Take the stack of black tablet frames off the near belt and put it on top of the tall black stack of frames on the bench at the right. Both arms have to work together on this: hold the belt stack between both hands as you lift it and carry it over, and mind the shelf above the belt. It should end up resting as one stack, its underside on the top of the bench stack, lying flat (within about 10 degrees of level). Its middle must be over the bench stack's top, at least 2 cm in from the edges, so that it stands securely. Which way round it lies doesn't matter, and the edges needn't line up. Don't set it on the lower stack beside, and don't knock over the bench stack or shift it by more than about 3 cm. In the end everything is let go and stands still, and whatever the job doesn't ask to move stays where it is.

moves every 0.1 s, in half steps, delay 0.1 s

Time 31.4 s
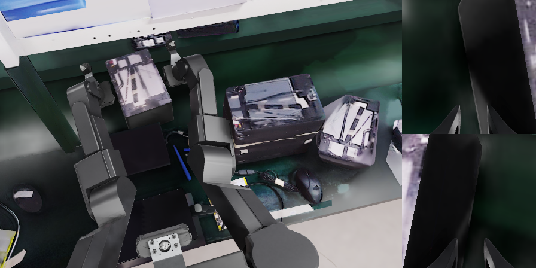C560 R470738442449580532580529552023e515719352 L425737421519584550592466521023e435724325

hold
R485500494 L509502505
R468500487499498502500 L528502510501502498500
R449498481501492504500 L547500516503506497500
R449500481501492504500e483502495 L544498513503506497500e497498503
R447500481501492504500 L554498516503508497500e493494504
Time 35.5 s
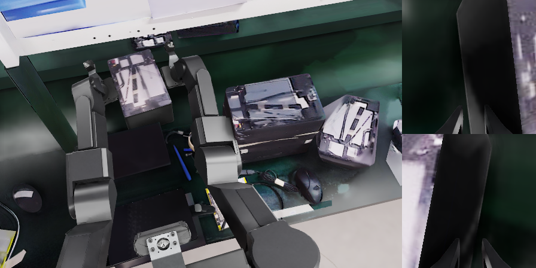C560 R469738440449581530581532550019e520717353 L427737424519585549591466524019e422717325

R375356464509478513505e442382491 L618340530519524493505e551386519
R375348466511478514505e442374491 L618332532521522493505e553378519
R374338468514476515505e442368492 L619324535523522494505e555370518
R375330470514478515505e443360490 L620316537524522495505e557364519
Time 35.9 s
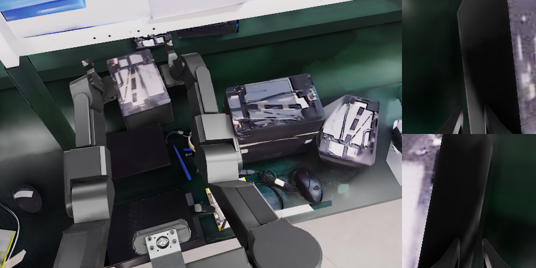C560 R468735438450582527581533549019e520713353 L427734423519586547591466525018e422713325

R377340473516478515505e441368489 L620324537525522493505e558372517
R375338472518478516505e441364487 L620320537525524493505e560366515
R376352468516478515505e440372485 L621332535525524493505e560376515
R378346469516478515505e440366485 L621326535525522493505e561370513
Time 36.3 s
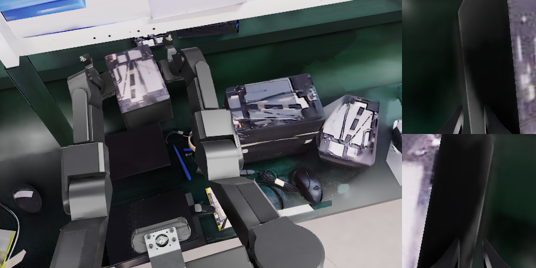C560 R468729439450582527581533549019e520709354 L427729423519586547591466525018e421709325

R378354469514478515505e440372485 L621334535525522493505e561376513
R376348468514478515505e440364485 L621326535524524495505e561368513
R376354468514478515505e440370485 L621332535524524495506e561374513
R376360468514478515505e440376485 L619340535524524495506e561380513
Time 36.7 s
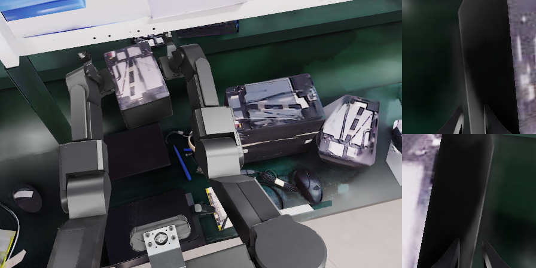C560 R468726439450582527581532549019e520706354 L427726423519586546590466526018e421706325

R376352468514478515505e440368485 L619332535524522495506e563374514
R376358468514478515505e440374485 L620338533524522495506e563380514
R376350468514478515505e440366485 L619330535524522495506e563372514
R376356468514478515505e440372485 L621336535524522495506e563378514
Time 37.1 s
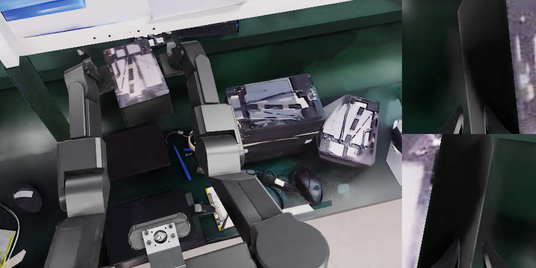C560 R468723439450582527581532549019e520703354 L427723424519586547591466525018e421703325

R376350468514478515505e440364485 L619328535524522495506e563370514
R376354468514478517505e440370485 L619334535524522495506e563376514
R376362468514478515505e440376485 L619340535524522495506e563382514
R376354468514478515505e440368485 L619332535524522495506e563374514
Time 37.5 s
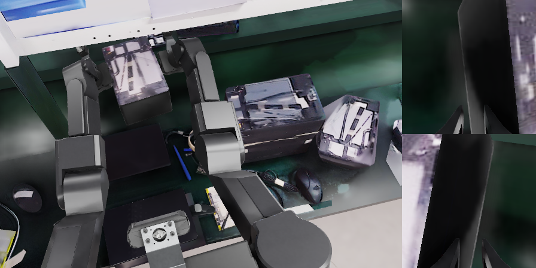C560 R468720439450582527581532550019e520700354 L427720424519586547591466525018e421700325

R376360468514478515505e440374485 L620338533524522495506e563380514
R376352468514478515505e440366485 L622332533524522495506e563372514
R376358468514478517505e440372485 L619336535524522495506e563378514
R377358466514478515505e440372485 L621338535525522493506e563378514
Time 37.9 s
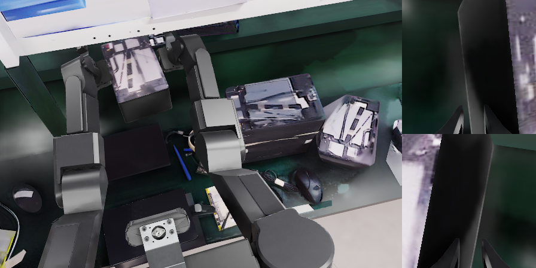C560 R468717439450582528581532550019e520697354 L427717424519586547591466525018e421697325

R377364466514478515505e440378485 L621342535525522493506e563384514
R377370466514478515505e440384485 L620350533523522492506e563390514
R377376466513478514505e440390485 L622356531523522494506e563396514
R379384465513478514505e440396485 L622362531523522494506e563400514
